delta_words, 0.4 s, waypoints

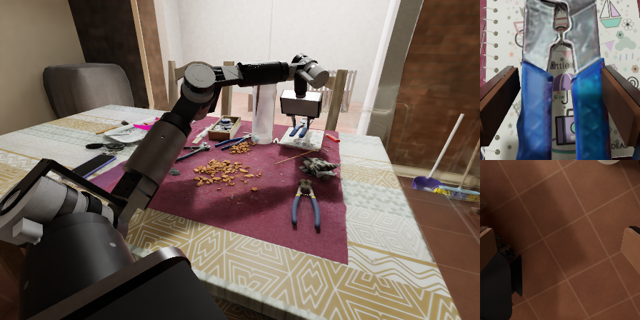R 539 230 -291, 19 96 22, 64 4 -76, 74. L 254 312 899, 23 86 46, 90 0 -44, 49. Base. Head 50 28. Camera 387, 0 46 89, 100 0 0

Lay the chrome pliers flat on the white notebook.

R right 0 L right 2 down 25 tipaway 0 close 41 B500500500
